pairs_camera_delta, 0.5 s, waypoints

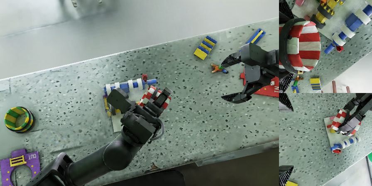R 268 -34 860, -57 21 79, 9 -94 32, 105. L 70 35 918, 30 -24 92, 53 -76 -37, 95. Camera 1018, 0 -31 -95

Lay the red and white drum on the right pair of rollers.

R: position x=+0 y=+0 z=+0 grip=-1 | L: position x=-31 y=-33 z=+14 rotation rx=-22.2 ry=-1.9 rz=-24.0 grip=-41
